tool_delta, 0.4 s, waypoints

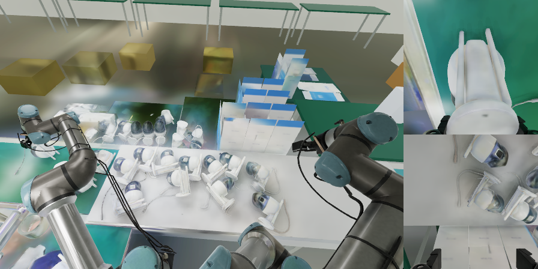R 418 555 456, 1 87 49, -100 -1 6, 87. L -975 855 730, -50 86 9, -16 1 -99, 72. Camera 1098, 2 72 69, 100 -3 0

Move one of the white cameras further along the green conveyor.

L504501504500501501515
